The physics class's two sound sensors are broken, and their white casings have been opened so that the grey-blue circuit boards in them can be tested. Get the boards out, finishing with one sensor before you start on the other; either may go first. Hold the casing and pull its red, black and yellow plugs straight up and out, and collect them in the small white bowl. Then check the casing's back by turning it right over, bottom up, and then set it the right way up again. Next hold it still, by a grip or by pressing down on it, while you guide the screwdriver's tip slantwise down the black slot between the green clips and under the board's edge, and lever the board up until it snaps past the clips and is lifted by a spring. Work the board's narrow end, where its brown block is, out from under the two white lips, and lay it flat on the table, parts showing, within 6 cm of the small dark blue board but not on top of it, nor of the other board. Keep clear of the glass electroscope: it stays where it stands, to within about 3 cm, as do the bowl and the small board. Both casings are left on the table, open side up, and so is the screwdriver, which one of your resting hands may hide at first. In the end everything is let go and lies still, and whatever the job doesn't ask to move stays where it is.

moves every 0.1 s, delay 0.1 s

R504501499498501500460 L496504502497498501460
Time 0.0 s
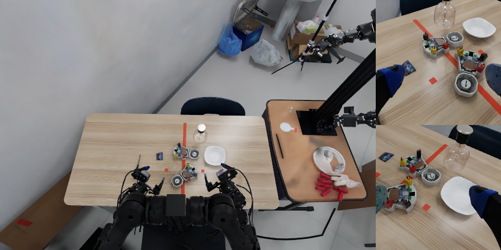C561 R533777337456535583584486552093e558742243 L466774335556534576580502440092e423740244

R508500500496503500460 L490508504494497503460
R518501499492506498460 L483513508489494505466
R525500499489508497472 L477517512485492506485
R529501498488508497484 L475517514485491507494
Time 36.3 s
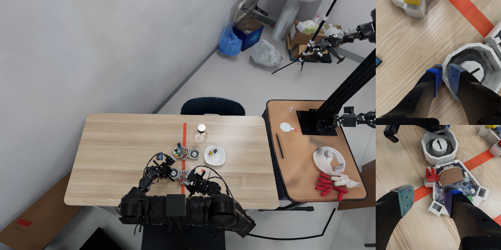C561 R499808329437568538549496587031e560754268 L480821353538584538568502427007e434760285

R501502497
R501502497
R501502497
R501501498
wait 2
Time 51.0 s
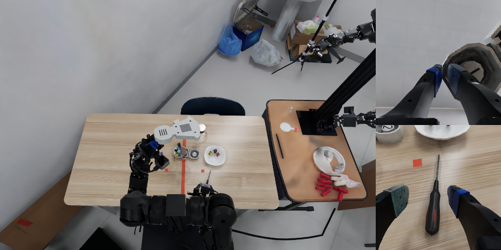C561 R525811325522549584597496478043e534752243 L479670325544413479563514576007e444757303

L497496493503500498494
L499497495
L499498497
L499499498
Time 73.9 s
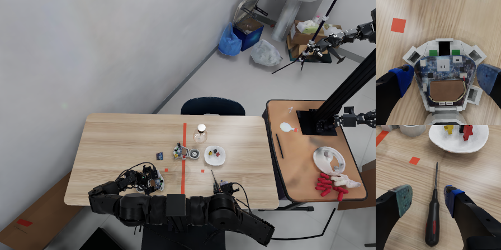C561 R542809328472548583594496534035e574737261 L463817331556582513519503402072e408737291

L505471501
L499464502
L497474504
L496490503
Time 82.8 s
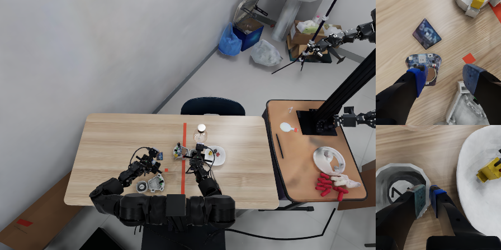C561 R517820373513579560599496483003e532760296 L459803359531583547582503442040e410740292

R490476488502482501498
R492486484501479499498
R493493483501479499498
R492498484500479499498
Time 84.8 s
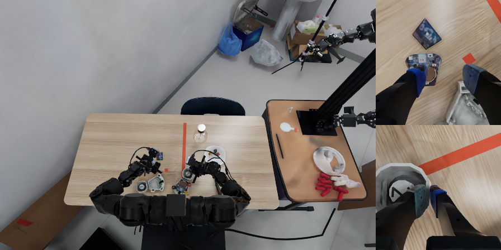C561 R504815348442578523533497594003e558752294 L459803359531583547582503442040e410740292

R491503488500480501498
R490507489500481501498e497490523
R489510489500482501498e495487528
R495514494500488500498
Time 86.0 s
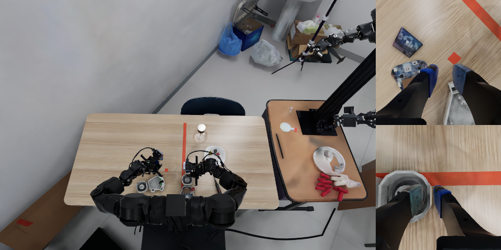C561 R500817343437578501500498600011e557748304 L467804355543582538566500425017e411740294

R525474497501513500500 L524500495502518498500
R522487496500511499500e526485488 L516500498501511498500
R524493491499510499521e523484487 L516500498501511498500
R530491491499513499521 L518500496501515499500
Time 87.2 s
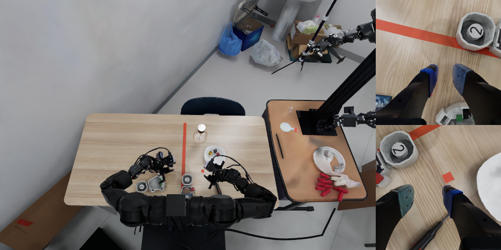C561 R529803338446578533549497587032e579731285 L485804347562578511516501401017e418744303

R519500493499508500500 L526504494501517498500
R513500494499505500500 L531507494501514498500
R506501496 L530509496501509499500e520505515
R501501497 L526509496500506499500e518504512
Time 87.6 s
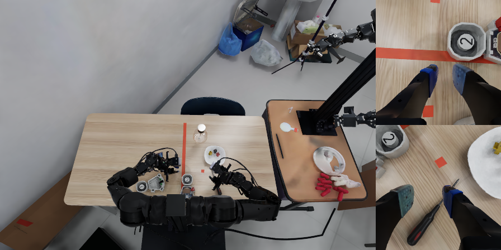C561 R534803336449578537556497582032e581727282 L492806344564577501499502400017e423745307

R501501498 L520508498501505499500
R501501498 L516506499501504499500
R501501498 L511504498
L510503499
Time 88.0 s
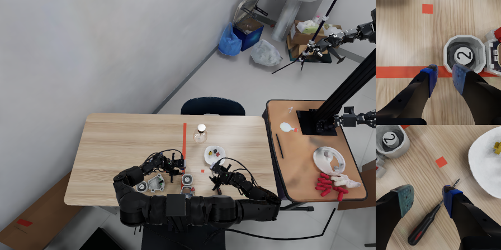C561 R534803336449578537557498582032e581727282 L500810343565576497493502400017e429747310

L509503499
L509504499
L509504498
L509505498
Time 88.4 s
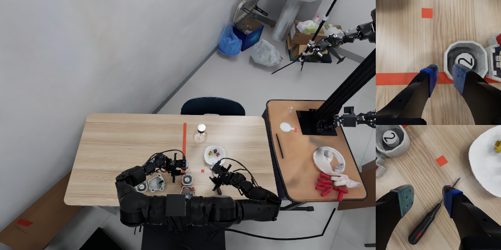C561 R535803336449578537557498582032e581727282 L502811343565576497493502400017e431748311

L509504498
L506503498
L504502498
L502501498
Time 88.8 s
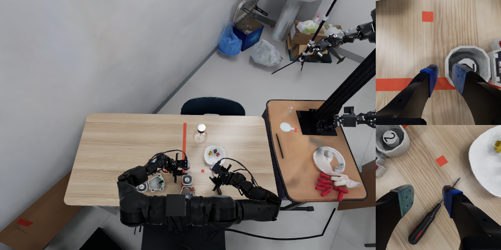C561 R535803336449578537557498582032e581727282 L504812343565576497493503400017e433748311

L502501498
L502501498
L502501498
L502500499
hold
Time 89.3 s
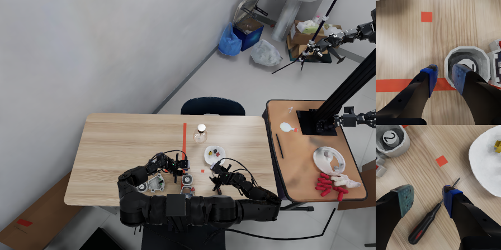C561 R535803336449578537557498582032e581727282 L504812343565576497492503400017e433748311

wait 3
L502504499
L503507497
L503511497500499500500
L503512497
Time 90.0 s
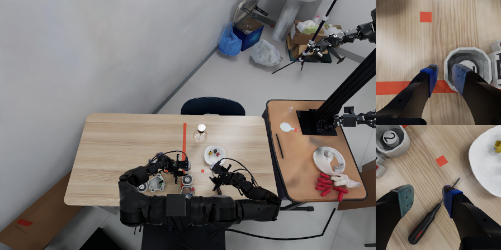C561 R535803336449578537557498582032e581727282 L505814342565576497492503400017e434749311

L502511498
L502508498
L501505499
L501504499
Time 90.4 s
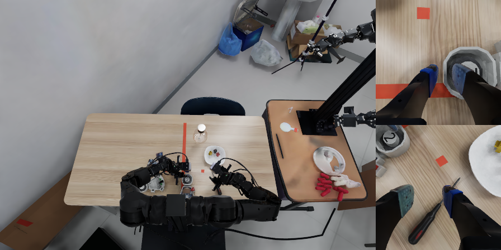C561 R535803336449578537557498582032e581727282 L506818342565576497493503400017e437750311

L500503500500499501492
L500503500500499501492e503504496
L500504500500500500495e504505496
L501506499
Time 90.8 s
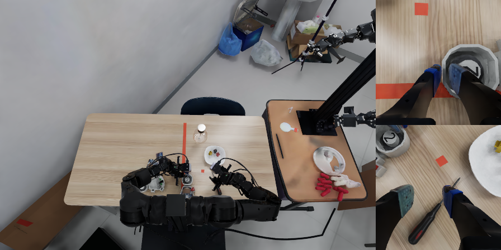C561 R535803336449578537557498582032e581727282 L506819341564577498492504400009e437751310

L501505499
L501502499499500500491
L501500500499500500492
hold
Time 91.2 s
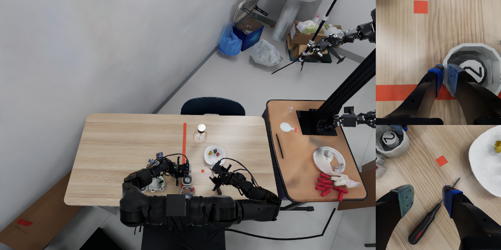C561 R535803336449578537557498582032e581727282 L506821341564576497493503400004e439752310

hold
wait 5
L498495501500497500497
L497490502500494500497
L493491504500488499497
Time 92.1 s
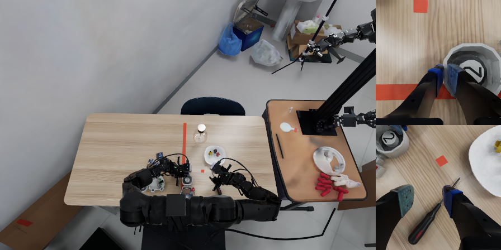C561 R535803336449578537557498582032e581727282 L505820341563578498494502400004e438752309

L491494506500482498497
L489497505500480498497
L489498503500480498497
L490498504499480498497
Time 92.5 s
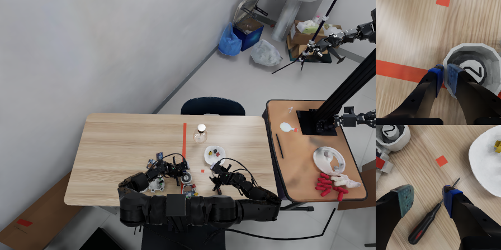C561 R535803336449578537557498582032e581727282 L502819345562577514518504402004e433753304

L490498504499480498497
R495501498500504500500 L490498505500480498497
R491502496500507500500 L490498504500480498497
R482504489499513500500 L490499504500480498497
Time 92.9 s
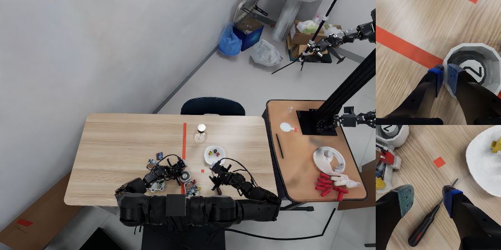C561 R534803336451577540560496580032e581728282 L498819349556577531544504410004e431755298

R477506486499518500500 L491498505500480498497
R469507481498518502500 L491498505500480498497
R470509480497518502500 L491497505500481498497
R470509480497518502500 L493498505500481498497
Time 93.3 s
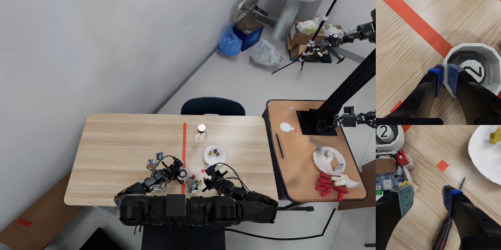C561 R527804334465577553579494561032e579732280 L492819352545577545567504426004e431757293

R472507482498516502500 L496498505500483498497
R478505485498511503500 L500497503500488497497
R482505488498509502500e485521487 L502499501500494497497
R486505490499509500500e483521485 L502501502501496498497
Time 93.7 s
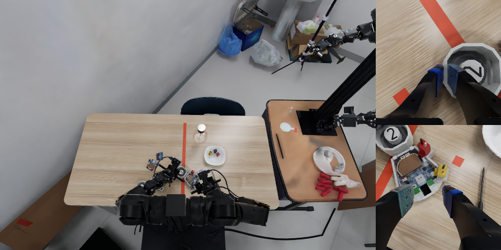C561 R518806329475577559590496544032e574741278 L489820354535577553581504441004e432758291

R485504491499509502500 L501502503501496498497
R488504492498507502500 L501501503501497498497
R490503494499506501500 L500501502501497499497
R493502495499503500500e488510485 L500500502
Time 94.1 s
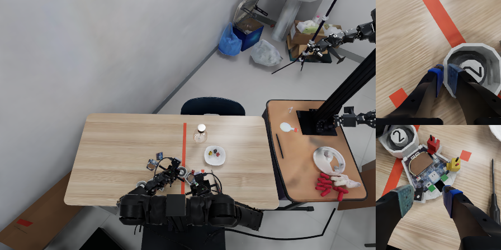C561 R513807326481577561594496533032e568747274 L490821355534577554583503444004e433759290

R494503495498504501500e487510483
R494503495499506501500
R492504494499506501500
R494504495498504500500
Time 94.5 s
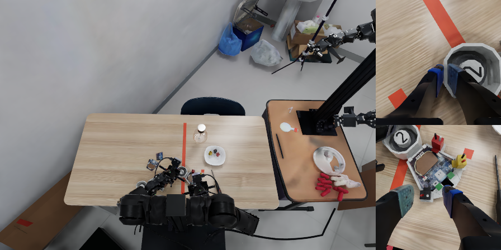C561 R511807326485577562596497528032e564751269 L490821355534576555583503445004e434759290

R497503496
R499502498e495502493
Re497501494
R499501498
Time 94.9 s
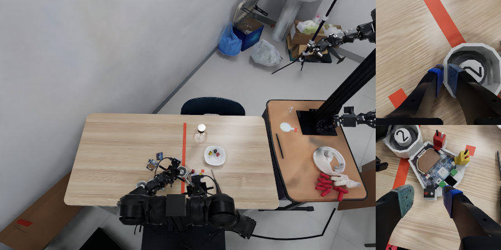C561 R510808325487577562597497525032e561752267 L490821355534576555584503445004e434759290

R499501498
R499501499
hold
R499506499
R499511499
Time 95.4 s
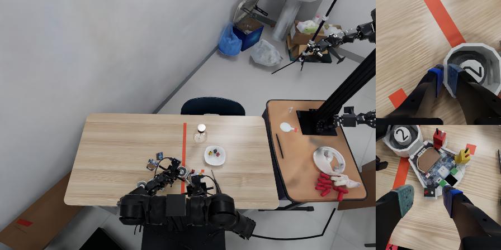C561 R510808324487578561597497525032e560753266 L490821355534576555584503445004e434759290

R500520499501501500500
R500526500501502500500e479508483
R501524499e478508481
R502518498
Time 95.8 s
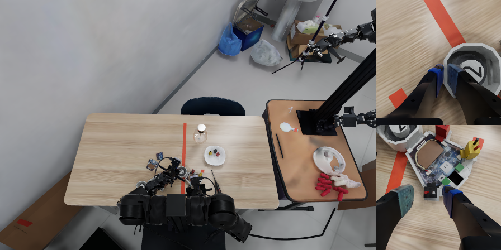C561 R509816324487577562597497525032e556755263 L490821355534576555584503445004e434759290

R502509499499501500468
R501503500500501500468
R500500501500501500482
R500499501500500500486
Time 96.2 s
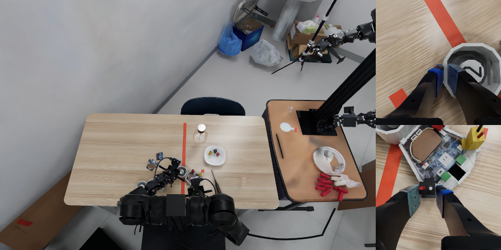C561 R510819324488578562597497523015e553756261 L489821355533576555584503445004e434759290

R500499501501500500486
R500500501500500500486
R500490501
R499480501
R504463507502498501490e505493489
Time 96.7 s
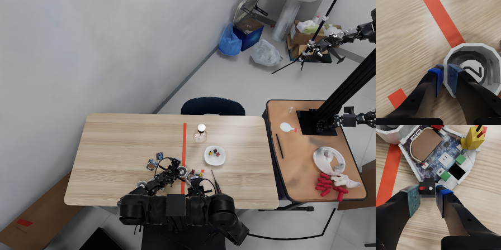C561 R510819323489579561597497523015e553756261 L490821355534576555584502445004e434759290

R509452513502497501490e508492490
R521467521501497500490
R525484527502494500490
R531494530502494498490
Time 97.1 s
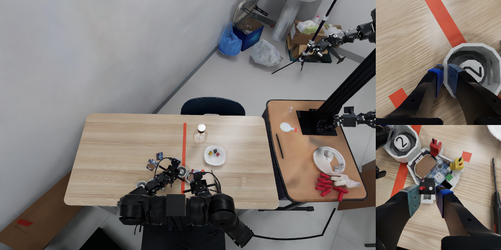C561 R513805328483578560596499529015e557753260 L489821355533576555584502446004e434759290

R532495533502495498490
R531497534502495498490
R531498535503494498490
R521497523502497498490
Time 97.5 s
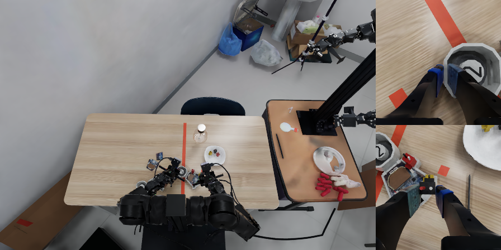C561 R523805338477579558593499538015e563751266 L489821355533576555584502446004e434759290

R522497523502498498490
R522498526501495500490
R532499533502495498490
R523496524502497498490
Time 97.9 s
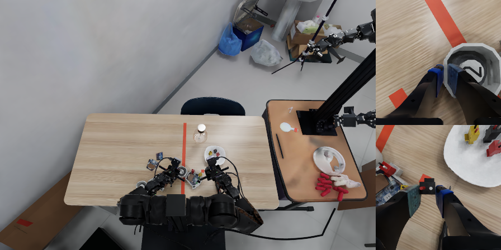C561 R531805347473579556590499544015e566749272 L489821355533576555584502446004e434759290

R519500525502498499490
R517505529501496500490e495504521
R522508534501496499490
R508514531
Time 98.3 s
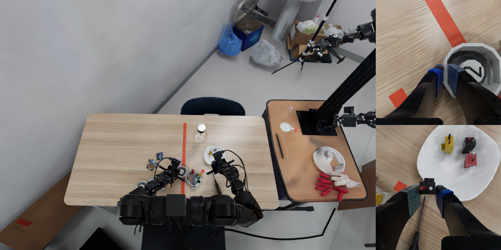C561 R539807356471579554587498550015e566749279 L489821355533576555584502446004e434759290

R499521529
R488526522
R490519518
R493512516
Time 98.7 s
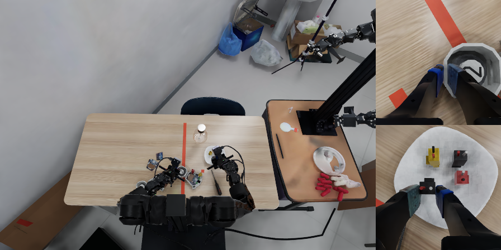C561 R540816365470578555586498550015e560753288 L489821355533576555584502446004e434759290

R496505511501500500514
R497501506501500500510
R499499503501500500507
hold
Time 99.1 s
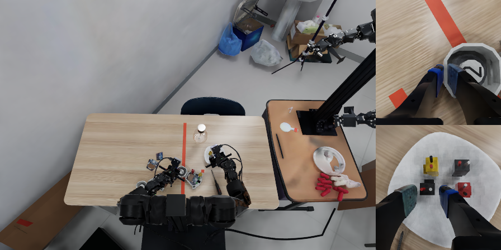C561 R538818368470578555587498550025e557753292 L489821355533576555584502446004e434759290

hold
R500499502
R500493501
R500488501
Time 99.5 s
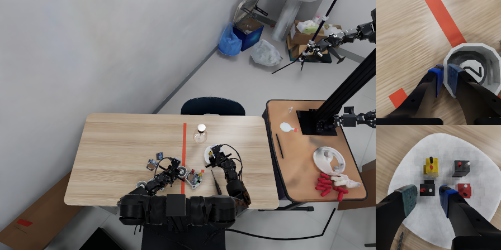C561 R538818368470578555586498550025e558753292 L489821355533576555584502446004e434759290

R500477501
R504471499
R496479487501503499508
R488492474501505499508
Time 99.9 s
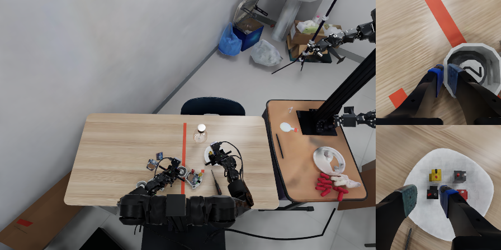C561 R537809369470577556587497550026e560752290 L489821355533576555584502446004e434759290

R485504469498504500505
R484505468498504501500
R484502468499506500500
R482502467499504500500
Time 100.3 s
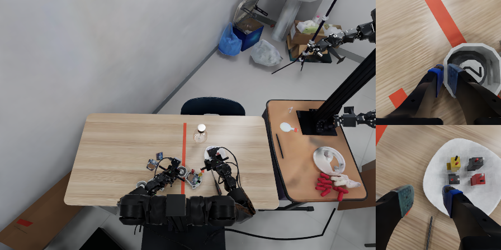C561 R531808359475577559590496543031e561754281 L489821355533576555584502446004e434759290

R483503469498504501500
R486502473498504501500
R486503476498503501500
R489503481e493503484
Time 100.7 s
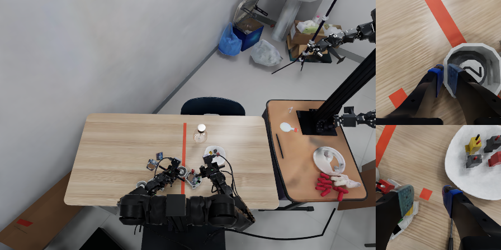C561 R525808349479577560593496537031e560754273 L489821355533576555584502446004e434759290

R491503484499502500500e493503486
R495502488
R496501490
R496501491499501500500
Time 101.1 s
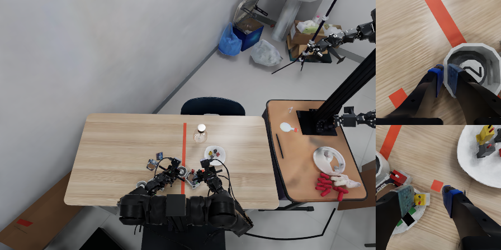C561 R522808345480577560593496535031e558755269 L489821355533576555584502446004e434759290

R495501491
R495501490499501501500
R495502490
R496502492499501500500
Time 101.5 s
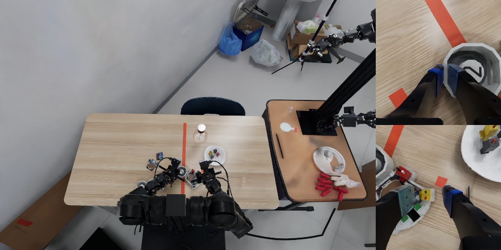C561 R521808342481577560594497534031e557755267 L489821355533576555584502446004e434759290

R498501496
R499500498
R500501498
R499501498
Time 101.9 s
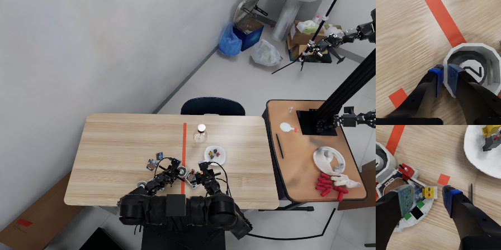C561 R520808341481577561594497533031e557755266 L489821355533576555584502446004e434759290

R500501498
R500501498
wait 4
R500505500
R499511500
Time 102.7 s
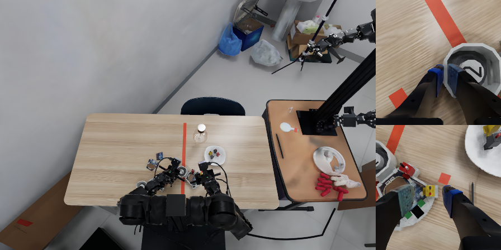C561 R520808341481578560594497533031e556755266 L489821355533576555584502446004e434759290

R499521500
R498526501
R499522501
R499516502
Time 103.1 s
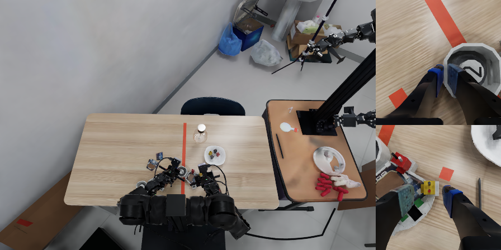C561 R520816340481578560594497533031e554756266 L489821355533576555584502446004e434759290

R499507503501499500469
R500502503500499500469
R500499504501500500481
R501498504501500500482
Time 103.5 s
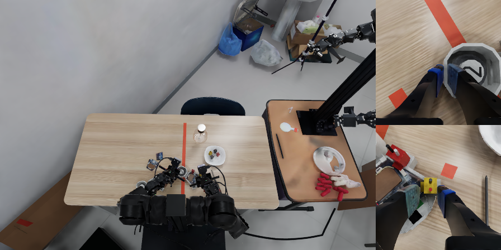C561 R519820340481578559594498534019e553757267 L489821355533576555584502446004e434759290

R500498504501500500482
R501498504
R501489504
R501479503
R507462506
R514451510502498501490
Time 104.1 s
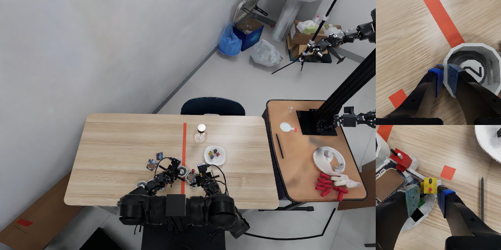C561 R519815341481579559594498534019e555756267 L489821355534576555584502446004e434759290

R527468513501496500490
R533487515501495499490
R539498517500496498490
R526498513
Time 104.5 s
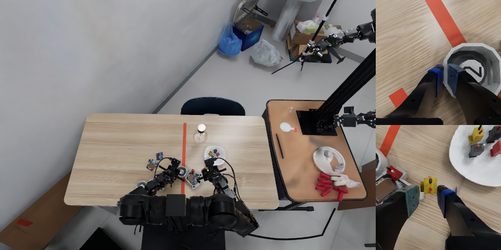C561 R528804345476578558592499540019e562752269 L489821355533576555584502446004e434759290

R527499513501498498490
R529500514500495500490
R540500518500496498490
R529499514
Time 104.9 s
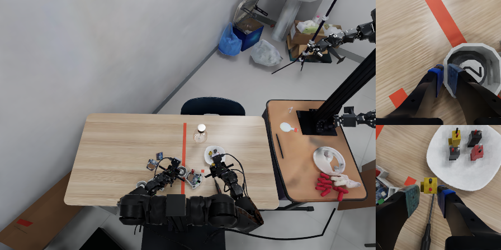C561 R539804350472578556589499546019e566749272 L489821355533576555584502446004e434759290

R524503515501498499490
R524507519500496500490
R531509522500497499490
R516516523
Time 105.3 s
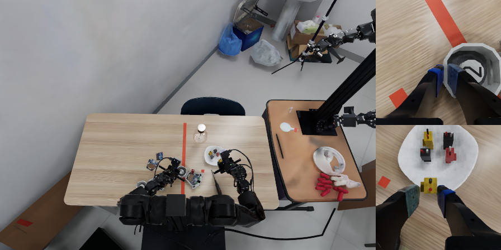C561 R549806356470577556587498550019e568748278 L489821355533576555584502446004e434759290

R501525523
R488528520
R489521516
R492515514
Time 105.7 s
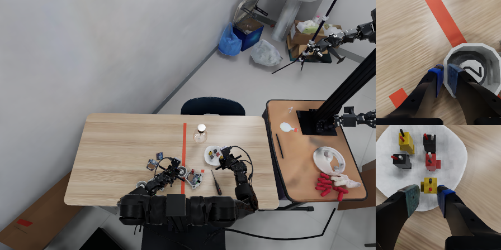C561 R551815364471578556586496550019e563751288 L489821355533576555584502446004e434759290

R495508508499500501514
R496503503499499501506
hold
R499502499
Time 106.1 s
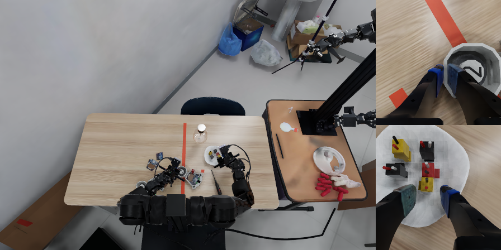C561 R549817367470578556587497550026e560751292 L489821355533576555584502446004e434759290

R499502498
R498502498
R498501498
R499496498
R500489499
